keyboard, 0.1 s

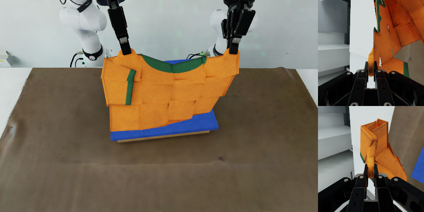R -74 336 402, 26 70 -66, -10 70 70, 12. L 199 352 428, -6 71 -71, -10 70 71, 12. Camera 884, 2 82 57, 100 -2 0

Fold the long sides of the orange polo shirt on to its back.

R> s2 x11 L> s2 x12
